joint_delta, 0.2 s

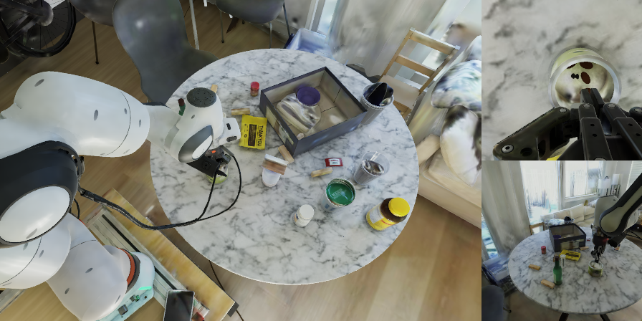R joints -2 -1 6 -151 0 151 -6, 426 31 92, 0 0 -100, -16 99 0, 6. Camera 161 -306 933, 35 29 -89, 64 -77 0

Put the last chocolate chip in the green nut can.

R499505501503494503509494
